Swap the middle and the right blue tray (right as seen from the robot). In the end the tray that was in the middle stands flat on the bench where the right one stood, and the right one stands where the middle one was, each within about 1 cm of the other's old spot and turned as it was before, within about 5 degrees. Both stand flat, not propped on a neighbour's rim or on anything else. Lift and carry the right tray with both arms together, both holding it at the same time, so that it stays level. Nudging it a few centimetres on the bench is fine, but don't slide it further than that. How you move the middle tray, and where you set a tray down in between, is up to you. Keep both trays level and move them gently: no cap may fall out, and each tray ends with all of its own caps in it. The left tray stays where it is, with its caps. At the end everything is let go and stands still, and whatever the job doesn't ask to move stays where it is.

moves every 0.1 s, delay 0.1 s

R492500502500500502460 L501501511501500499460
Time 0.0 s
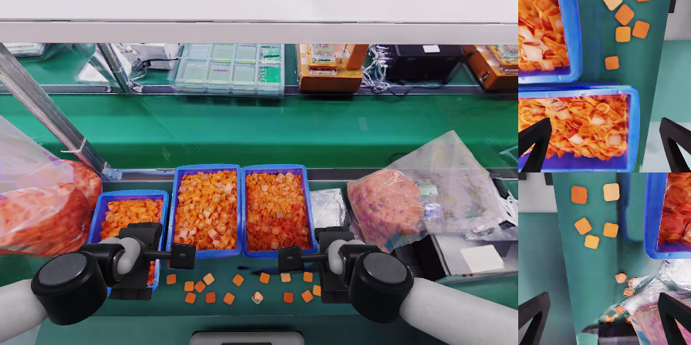C560 R536653278501600500499500600090e591566226 L446652280500600504500504400089e392566225

R484502504500499504460 L502502522501499498460
R469503508502498507471 L505503542503498497471
R459505509502498510491 L510506549502499495491
R450506510501498512500e489518524 L512507556502499494500e515520530
R446505512502498513500e486519526 L512508559502498494500e518521531
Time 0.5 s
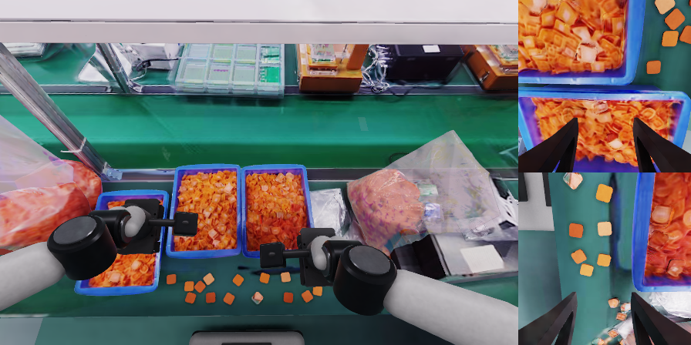C560 R521654281487599500497499600044e589573232 L446653301504599510503510401045e396572233

R445505515503497513500 L512507562503498494500
R443507514503496514500 L514506563503499494500
R444514512502497514500 L514514558502499494500
R445517510501498514500 L514517558502499494500
R450518509501498512500 L514520554502499494500
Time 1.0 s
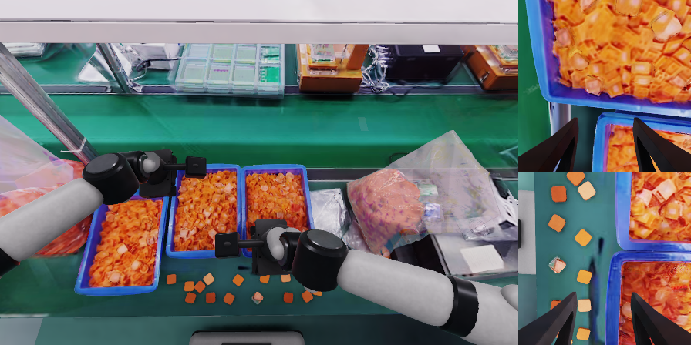C560 R497657287467594503493494600044e582585241 L449657331511598516509515401045e406582247

R456518508501498511500 L514521549502499494500
R469514508502498508500 L513518534501500496500
R479511507502499506500 L511515522500500497500
R489506505501500503500 L508507510
R496503503 L504502503
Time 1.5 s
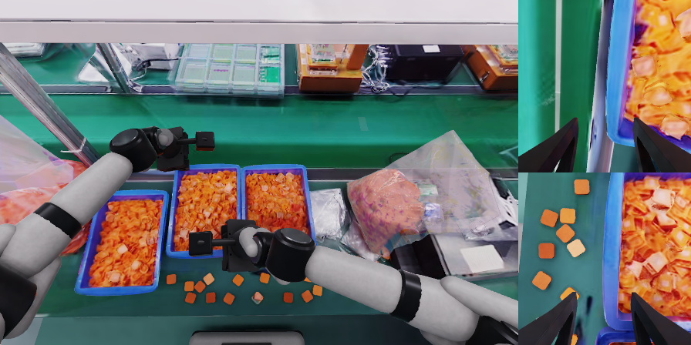C560 R480664289453588502491493599044e575597245 L454664351517597520513517402045e421592257

R499501503
R499501503
R499501503
R499501503
R500502503
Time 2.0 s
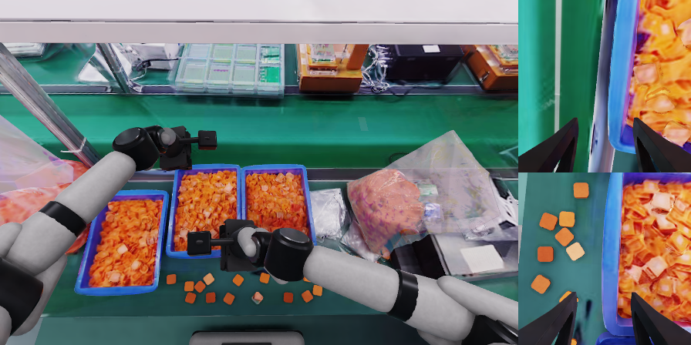C560 R480663290453588502491492599044e575598246 L454664351518597519512517402045e422592258

R500501502
hold
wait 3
R500503500 L501504499
R500506501 L501507499
R500509500 L501509499
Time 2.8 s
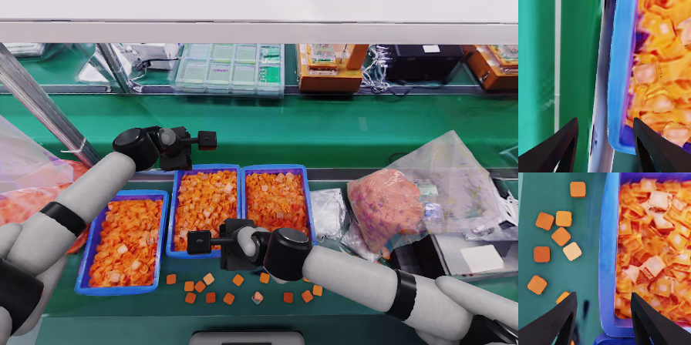C560 R480664290453588503491492599044e574599246 L454665351518597519512517402045e422592258

R500510499 L500510500
R500510498 L501509501
R500510498 L501509502
R499510498 L501508502
R499511497 L501509502
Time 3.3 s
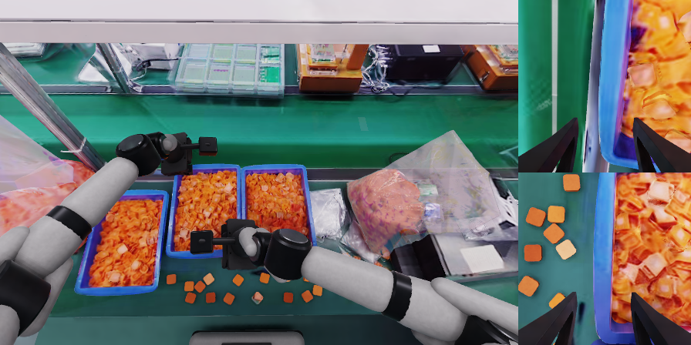C560 R480668292453588504492491599044e574601245 L454670350518597518512516402045e423595258

R499509499499499500492 L501507501502500500492
R499508502499499500492 L501506499502500500492
R499505501499499500485 L500503499501499500485
R499503498499499500485 L500500501501499500485
R499502496499499500485 L499500502501499500485
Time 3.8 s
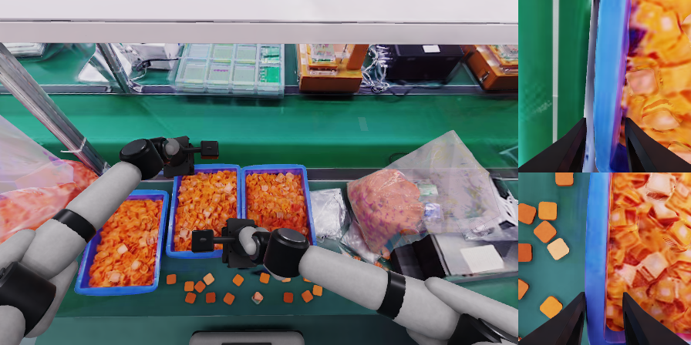C560 R480671293453588504492491599027e573602246 L454673350518597518512517402027e424596258

R500501498500500500486 L499499502501499500486
R500501499500500500487 L500500501501500500488
R502500501501500500490 L500500501501500500492
R501500501501500500494 L499500501501499500492
R501500500501500500494 L499500502501499500492
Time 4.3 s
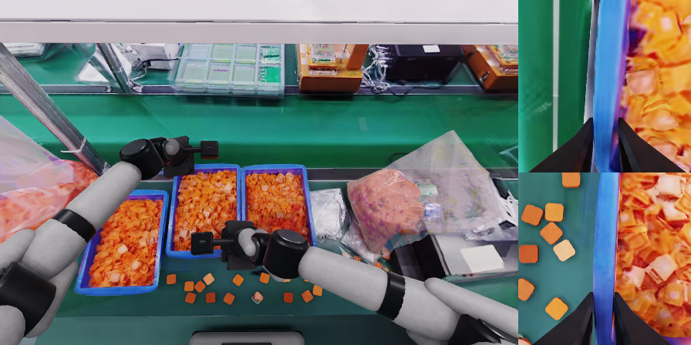C560 R480672292452588503491492599017e573602245 L454673350518597519512517402020e423596258

R501498500501500500494 L499498502
R501497501 L499496501
R502494501 L499492502
R502490501 L499489501
R501487501 L499488500
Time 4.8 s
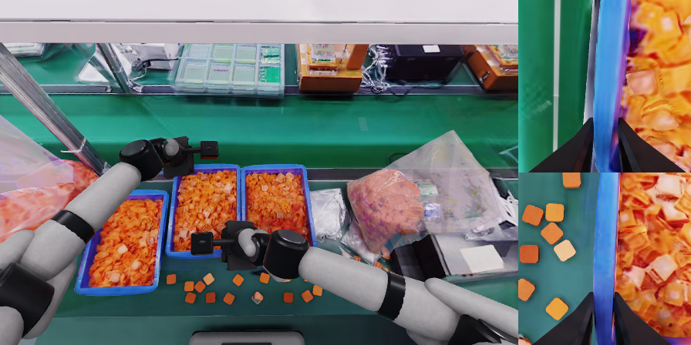C560 R480671291452588503491492599017e573602245 L454673350518596519512517402020e423596257

R500485502 L499486502
R500485503 L499485503
R500485504 L499486502
R500488503 L498489502
R500491503 L498492502
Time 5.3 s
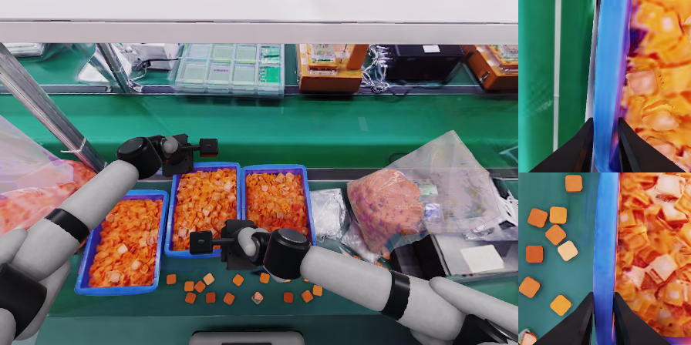C560 R480668291452588503492492599017e574600246 L454669350518596520512518402020e422595257

R501493502 L499494501
R501493502 L499494501
R501493502 L499494502
R501493503 L499495501
R501495503 L500497501
R501497502
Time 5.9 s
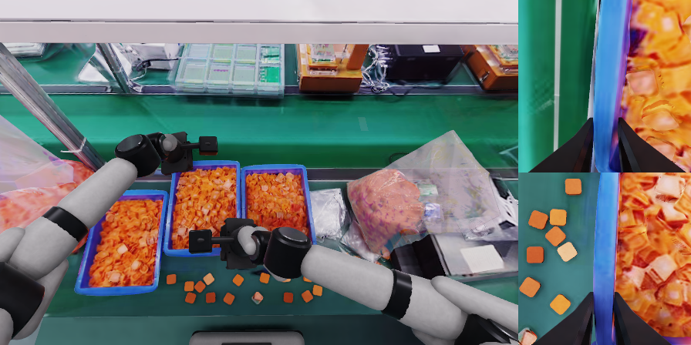C560 R480666292452588503491491599017e574600246 L454668350518596520512518402020e421594257

hold
hold
hold
R500493500 L501494498
R500487499 L501487497
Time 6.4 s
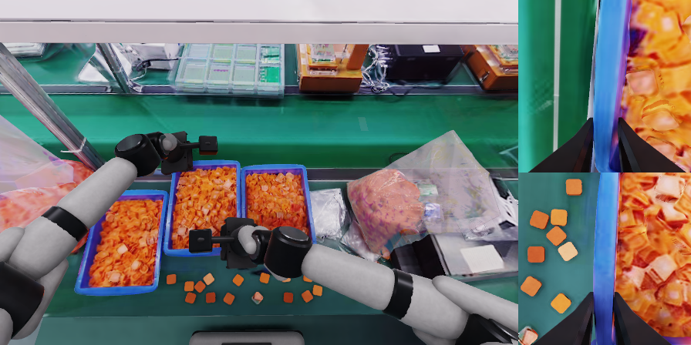C560 R480665291452588503491492599017e574598246 L455667349518596519512517402020e420593257

R499476497 L498475498
R499470496 L497469496
R494469493 L492468493
R489472490 L487471490
R481479484 L478479484
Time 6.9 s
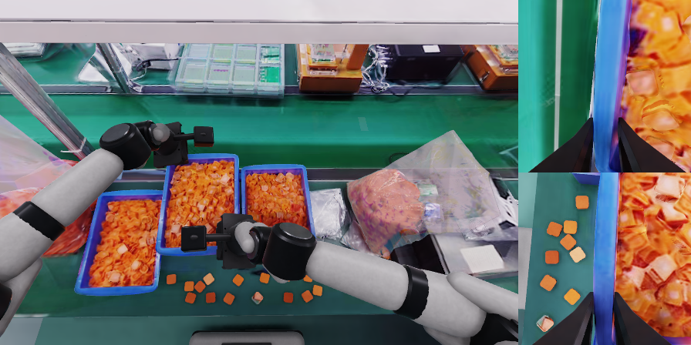C560 R479653289453588503491492599017e575595247 L454655347519596519512517402020e415587254

R474484481500500500490 L471483481
R463491476 L459490476499499502490
R456496472 L452495472
R451500469 L448500469
R449502467 L446503468
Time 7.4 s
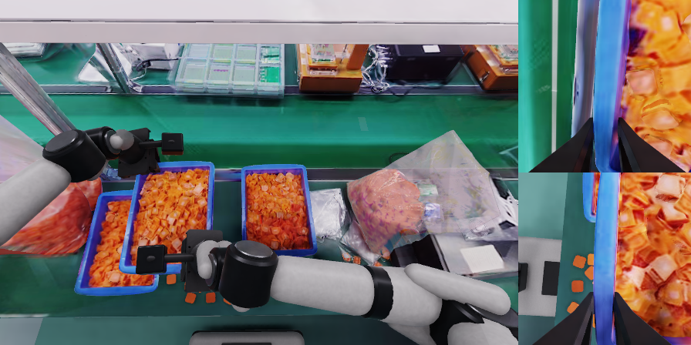C560 R463646277453588503491492599017e564600253 L438648335518597518512516402020e401579243

R447502465e447528510 L445504467
R447502465499500501490e444527505 L445503467
R450500467 L446503468
R451500469 L449503469
R458503473 L456504474
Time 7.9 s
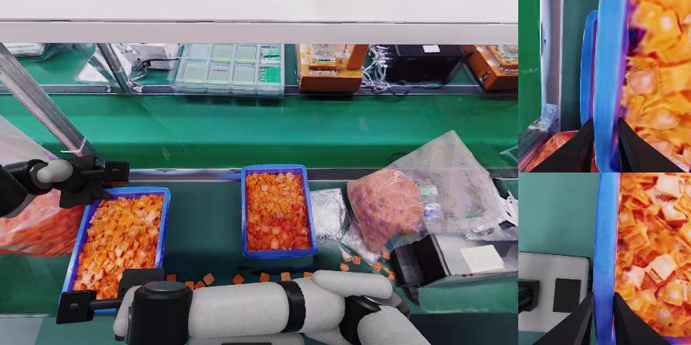C560 R440646260453588502491493599017e539613255 L414649318519597517512515402020e390570226

R464504477 L462505478
R475507484 L474508485
R482508489 L481510489
R490509494 L490510495
R494508496 L493509498
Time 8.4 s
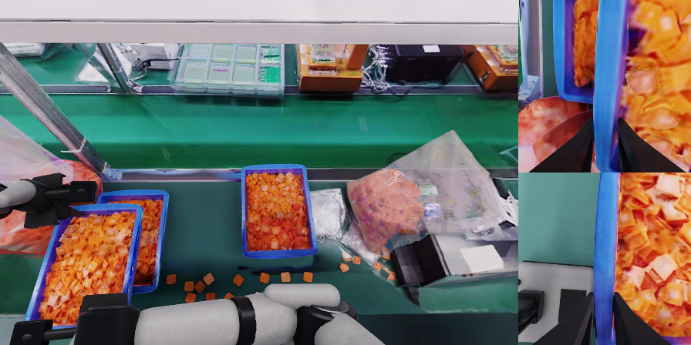C560 R427649252453588501491494599017e524618253 L402651309518597517512515402020e388565219

R496507498 L496507499
R497506500e501497502 L497506500
R497505501e501496502 L497505501
R497504501 L498505501
R498504500 L499504500
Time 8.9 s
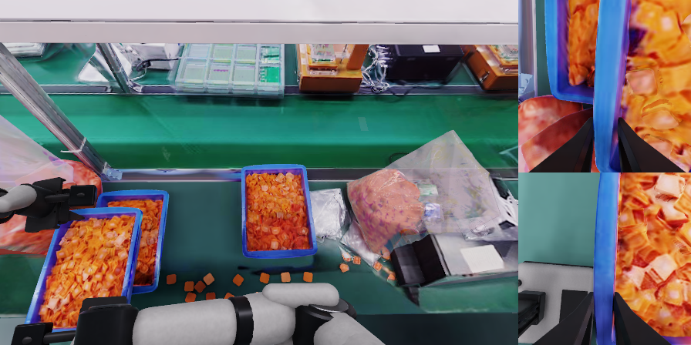C560 R427651251453588501491494599017e524617253 L401653309518597517512515402019e388566219

R498503500 L499503501
R498503500 L499503501
R498502499 L499503500
R498502499 L499503501
R498502499 L499502501
R499501499 L498502500
L499502500
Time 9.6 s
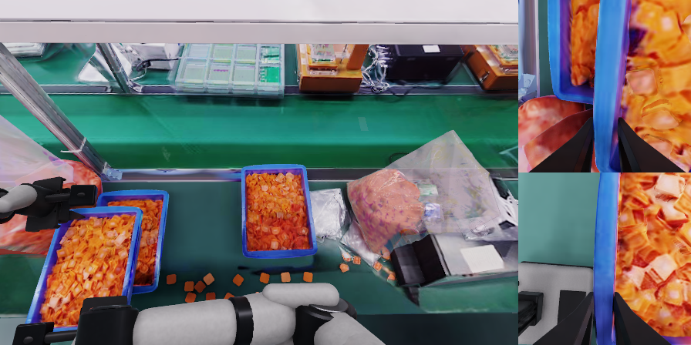C560 R426652251453588502491493599017e524617253 L401653309518597518512516402019e388566219

L499502499
hold
hold
R500501499500499500523 L499501500500500500519
R500501499500499500523 L499501500500500500519
R500500499499500500517 L500501499499500499514
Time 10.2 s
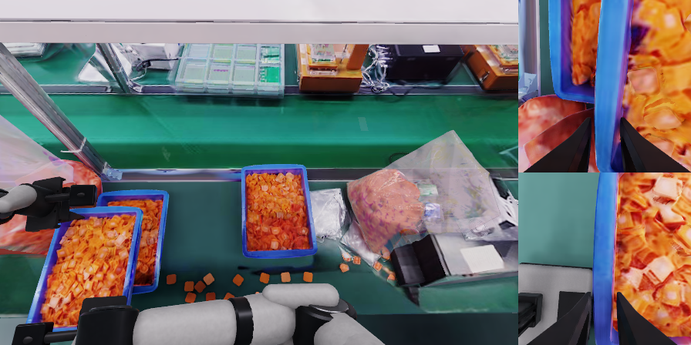C560 R426651252452588503492492599029e524617253 L400654309518597518512516402029e388566219

L503498500
R501501498 L502498500
L502498500
L502498500
R500491498 L501490498
R500482496 L501481497
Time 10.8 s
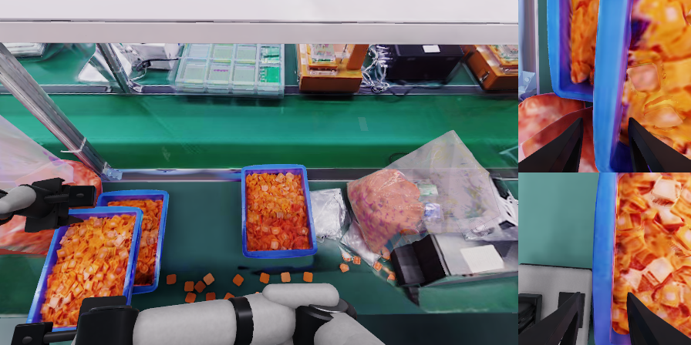C560 R426652252453588503492492599038e524617253 L400654309518597518512516402037e388566219

R504475498 L506475499
R509472500 L513473502
R527481511502500500508 L528481508500500500508
R541490518502500499508 L538487514500500500508
R552499522 L552495520500501500505
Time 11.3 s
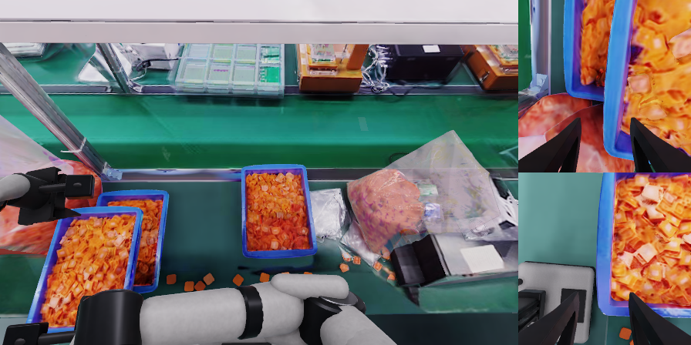C560 R435641253452588503491492599045e533610256 L407643312517597518514516402043e389563220

R556501524 L560499523
R560502527 L561500524
R560502529502502498500 L561500524
R559503527 L560501524
R559505525e557441473 L559503523
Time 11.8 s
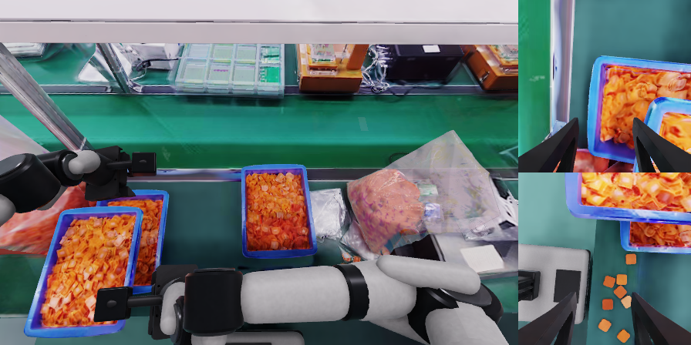C560 R459641264452588503491492599045e561593256 L434643323518597519513517402044e394572233

R561509524e550444467 L557507522
R561509525 L559508522
R560512524 L560511522
R558516519 L559513521
R558520520 L558517520
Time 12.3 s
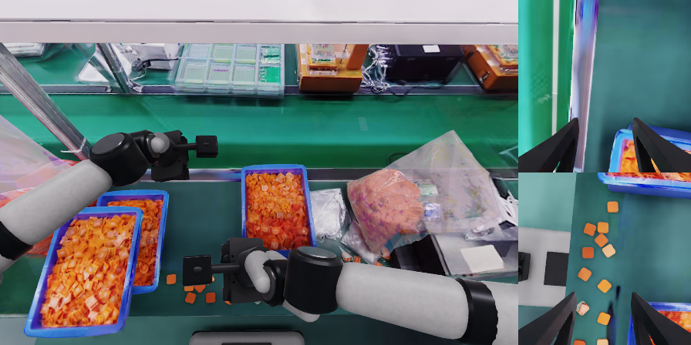C560 R486645275451587503491491599045e582572240 L461648336518597519513517402044e410582251

R559523521e514483474 L558519519
R556527518e510490480 L557522518
R555528518 L556525517500501499500
R549526516 L553525514
R545526514 L549524514
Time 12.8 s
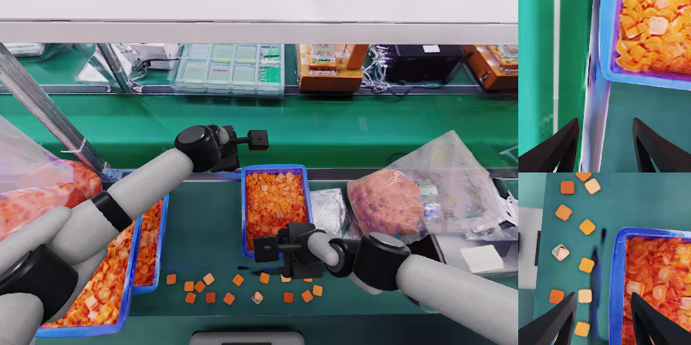C560 R515658287452588504492491599045e589567230 L488660347517597518512516402044e437590263

R532518510 L538516511
R524514506 L530511506
R510506503 L517504503
R506502502 L504502501
L499502501
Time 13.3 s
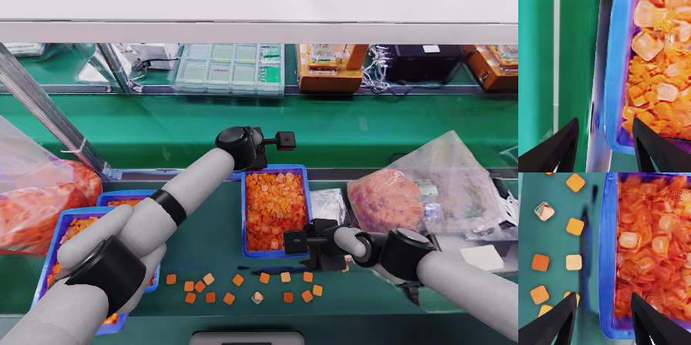C560 R524664290453588504492491599045e590569228 L500664351519597518511516402044e452592265

hold
hold
hold
hold
hold
hold
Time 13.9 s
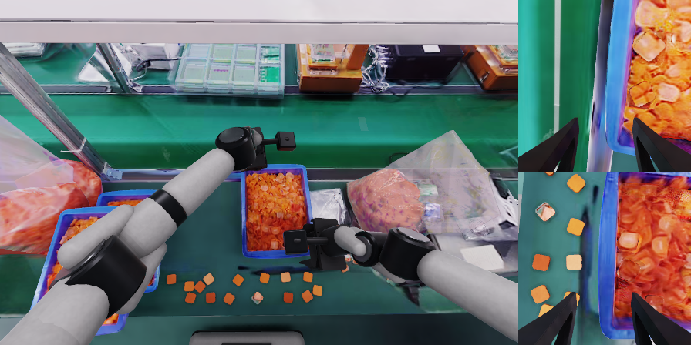C560 R525663290453588504492492599045e590569228 L500664351518596519511517402044e452592265

hold
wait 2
R500504499 L500503500
R499507499 L500506500
R498509500 L500509499
R497509500 L503509499
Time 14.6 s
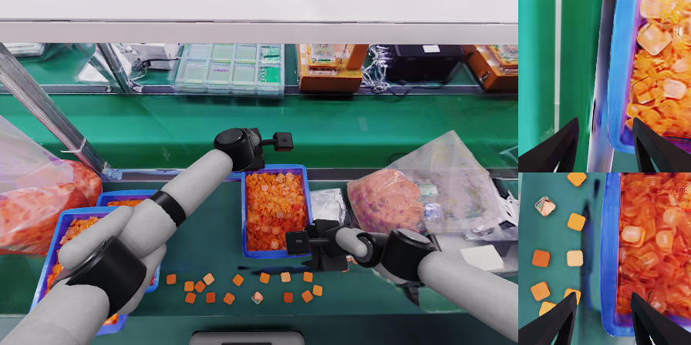C560 R526666290454589503492493599045e590570228 L498667351518597519512517402044e453593265

R495509500 L504509499
R495508501 L503509499
R495508502 L503509499
R495508502 L503508499
R495507506502501501492 L503506498500501500492
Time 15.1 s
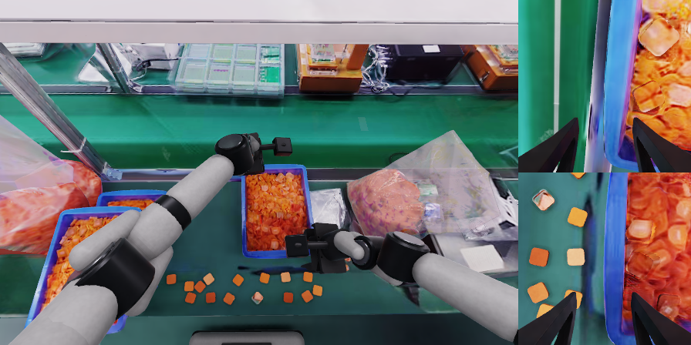C560 R526670289454589502492493599045e590572230 L499672351518597519512517402044e455594265

R495505509502501501492 L503505496500501500492
R495502508502500501485 L502502498500501500485
R495500504501500501485 L501501498500500500485
R495499502501500501485 L502499499500500500485
R496499502501500501486 L502499500500500500486
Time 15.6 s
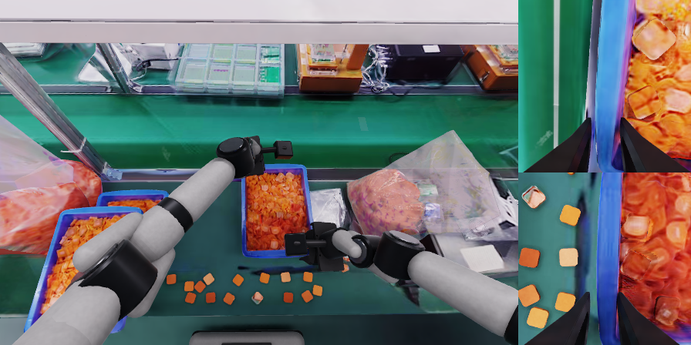C560 R526672292453588503493492599021e589574231 L499673351518596519511517402022e455595265

R496500500500500501489 L501499500500500500488
R496501499500500501490 L501499500500500500492
R496500500500500501494 L500499500500500500492
R496501499500500501494 L501499500500500500492
R496499500501500501494 L500497500
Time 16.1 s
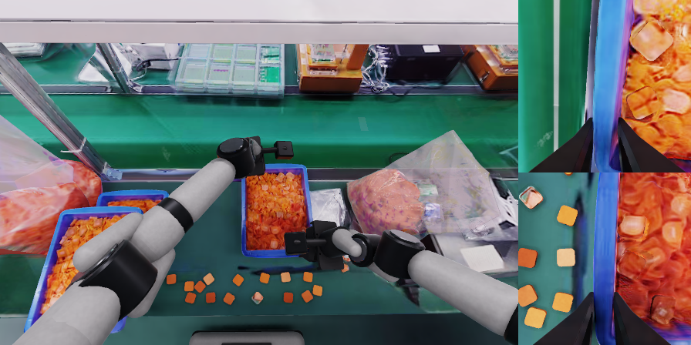C560 R526671292453588504493492599016e589574231 L500673351518596519511517402020e455595265

R496497500 L500496500
R496493499 L500494500
R496490500 L501491499
R498488501 L501487500
R497485502 L501485502
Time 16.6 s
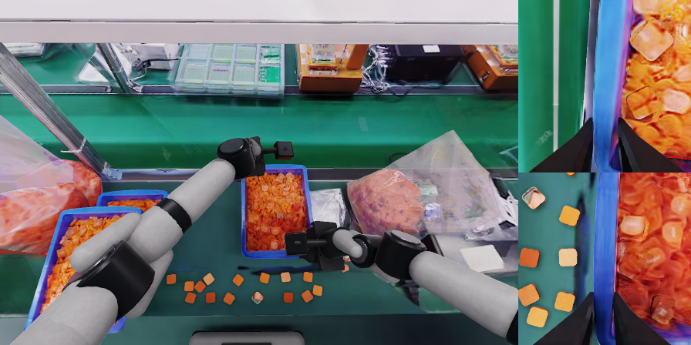C560 R526670291453588504492492599016e590573230 L499672350518597519512517402020e454595265

R497486502 L501486502
R496488501 L501487501
R495491501 L500491501
R496494501 L501494501
R496495501 L501495501
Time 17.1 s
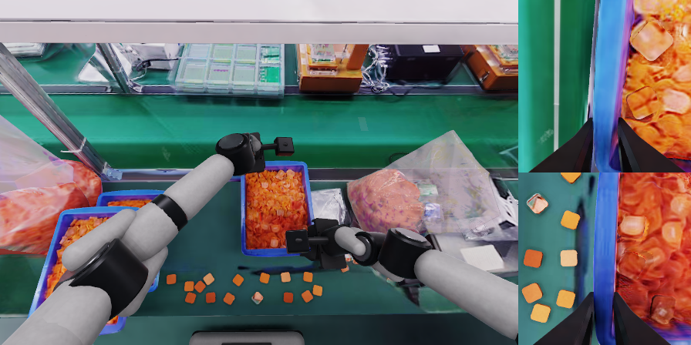C560 R526667292453588504492491599016e590571229 L499669350518597519512517402020e453594265

R497495501 L501496501
R497495501 L501496501
R497496501 L501497501
R497498501
R498499500
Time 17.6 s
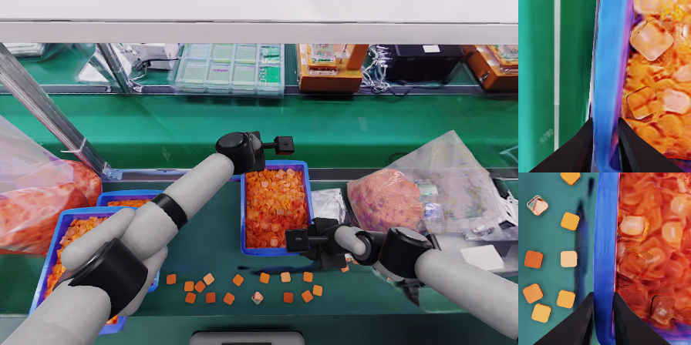C560 R526666292453588504493491599016e590571229 L499668350518597519511517402020e452594265

R498499500
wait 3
R493500500 L493499500
R487499500 L487499499
R475499500 L476498500
R468499501 L468498501
R457498501 L458497501
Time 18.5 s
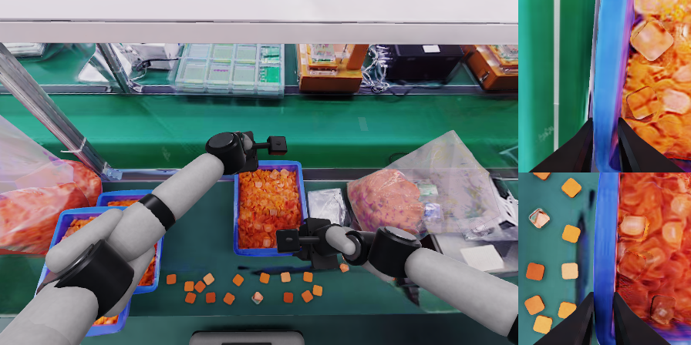C560 R519666291453588504493492599016e588572232 L493667350518597519511517402020e446594264

R451498501 L451497500
R447498501500499500490 L445497500
R446498501 L444497500
R452500501 L451499500
R459501502 L459500500
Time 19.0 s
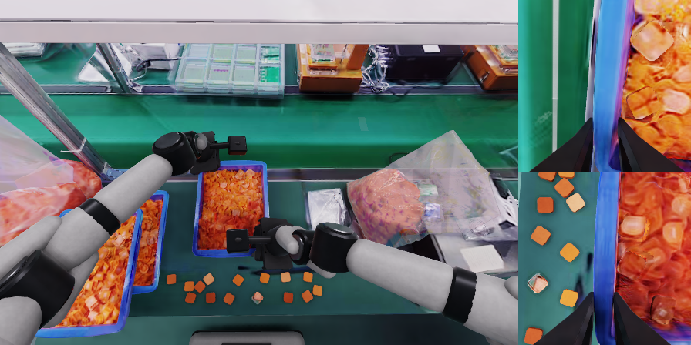C560 R493665290453588502492493599016e580580243 L467667349518597517512516402020e429593260

R470505503 L471503502
R477507502 L479506501
R488511502 L488511500
R493513502 L495513500
R496512503 L497510502
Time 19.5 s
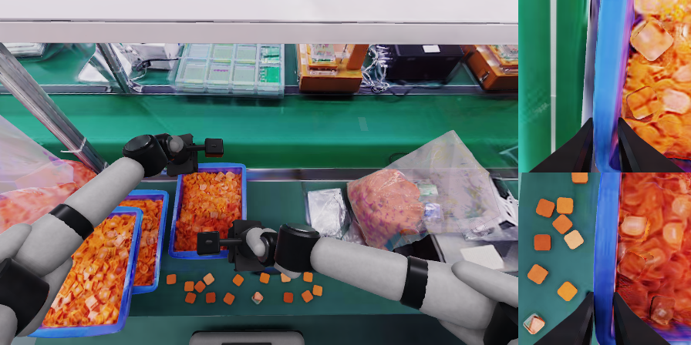C560 R483667290453588502491493599016e574586249 L457670348518597517511515402020e423593258

R497511504 L497507504
R494508505 L494504505
R491506505 L492503504
R493505504 L494502503
R496505503 L497503503
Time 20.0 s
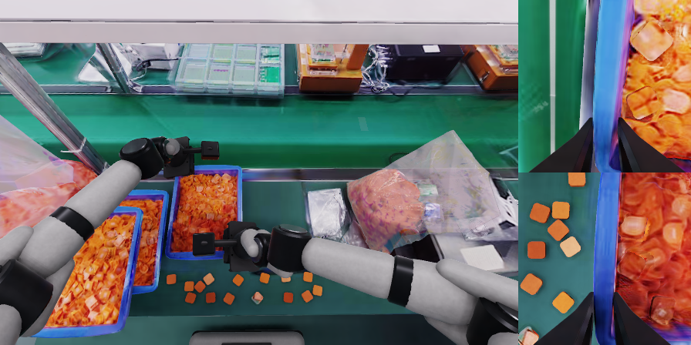C560 R481670290453588502491493599016e572589250 L454672349518597517512515402020e424594258

R499505504 L499503503
R499504503 L500502503
R500504503 L501501502
R500503503 L501501502
R500503503 L500502502
R500503503 L499502502
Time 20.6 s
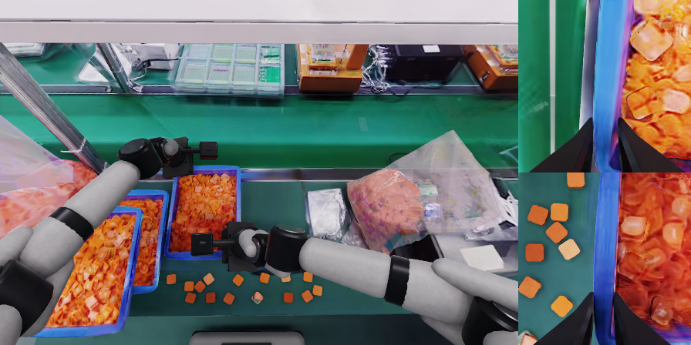C560 R480671291453588502491493599016e571590250 L454673349518597517512515402020e424595258

R500502502
R501501502
R501501502
hold
hold
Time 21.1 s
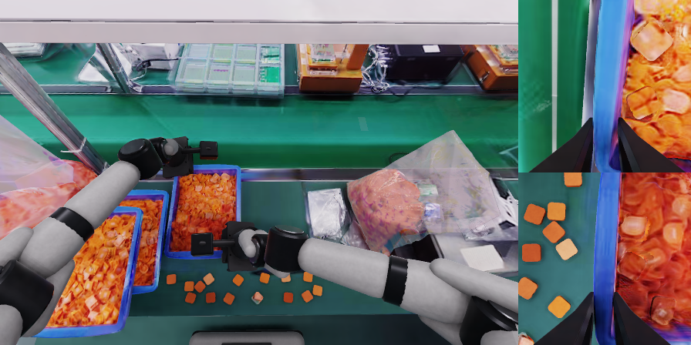C560 R480671291453588503492492599016e571590250 L454673349518597518511516402019e424595258

hold
R501500500500500500523 L500500500501499500519
R501500500500500500523 L500500500501499500519
R500500500500500500518 L500501499499499500513
R500501498 L499502497
R500501498 L498501498
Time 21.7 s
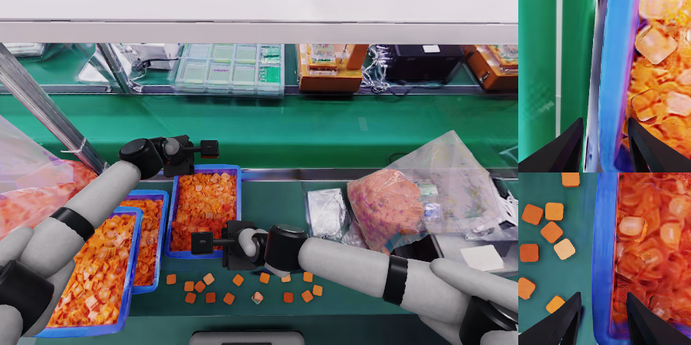C560 R480671292453588503492492599038e571590250 L454672351518596520512518402037e424595258

L500501498
L501501498
R500491498 L500492497
R499482497 L499482496
R498465493 L498465495
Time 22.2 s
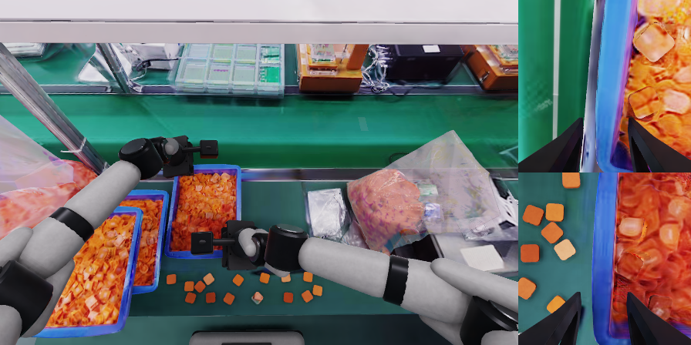C560 R480669291453588503492492599038e571589250 L454671349518597519513517402037e422594257

R497454492 L493453494
R490449489501500500508 L485448490501500501508
R484452485501500500508 L478451485501500501508
R473463476 L466463478500500501505
R466471474 L458473475
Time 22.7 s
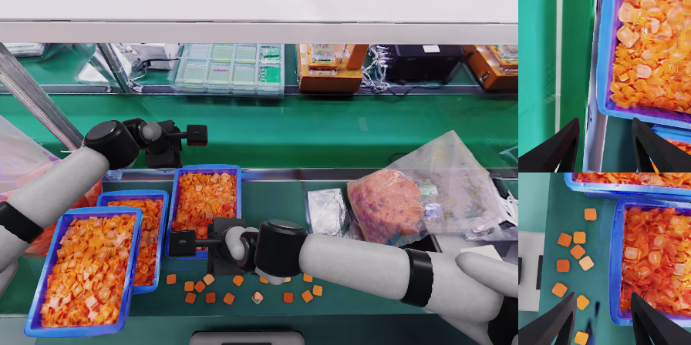C560 R475648285453588504493492599045e571581251 L450649344519596520512518402043e410582251

R454483466 L451487470
R449491464 L449494467
R446499460 L447501467
R446500461 L445506468
R447503462 L446509466
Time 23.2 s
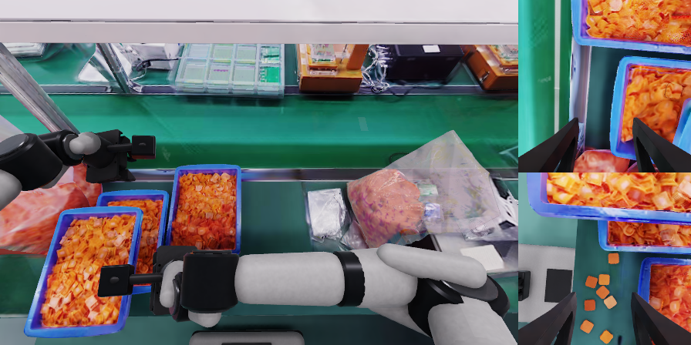C560 R451642268453588505492490599045e551595259 L424642327518596519512518402044e395570233

R448504462 L448508466
R451503462 L453506469
R455501464 L457506472
R466500473 L469505479
R476500479 L478504485
